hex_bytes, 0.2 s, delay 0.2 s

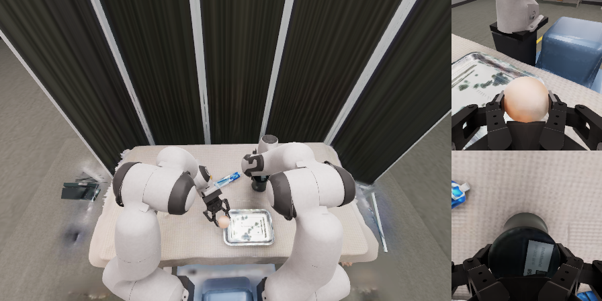R 194 1016 625, 0 100 -1, 100 0 10, 79. L -17 1016 380, 47 55 -69, -84 3 -55, 51. Camera 1099, 0 78 63, 100 0 0

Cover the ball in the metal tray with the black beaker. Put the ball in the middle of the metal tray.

72C80F73E7EF8027D18A88396EC8D483D86F7E5E03
